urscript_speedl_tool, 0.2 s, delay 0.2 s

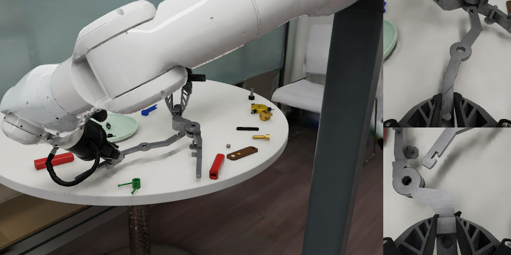R -37 386 1012, -3 96 -26, -99 0 10, 23. L -169 426 829, 44 65 62, 79 6 -62, 12. Camera 465, 0 39 92, 100 0 0

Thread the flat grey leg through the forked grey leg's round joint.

speedl(in_tool([0.000, 0.000, 0.000, 0.00, 0.00, 0.00]), a=5) # right
rq_move(255) # right
speedl(in_tool([-0.012, 0.002, 0.025, 0.03, 0.07, 0.04]), a=5) # left
rq_move(255) # left
